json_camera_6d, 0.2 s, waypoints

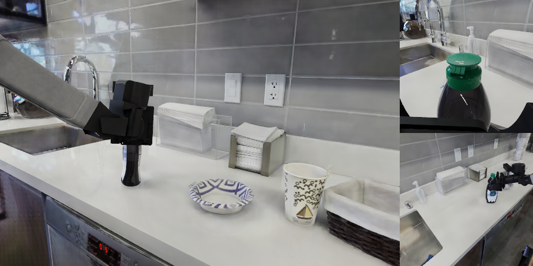R -189 18 714, -23 -7 97, 97 5 23, 49. Camera 304, 2 -98 -22
{"arm": {"position": [-0.189, 0.018, 0.714], "rotation": [0.065, -0.996, -0.059, 0.972, 0.050, 0.229], "gripper": 0.049}}

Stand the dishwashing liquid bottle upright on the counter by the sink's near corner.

{"arm": {"position": [-0.188, -0.014, 0.707], "rotation": [0.022, -0.992, -0.125, 0.976, -0.006, 0.218], "gripper": 0.034}}
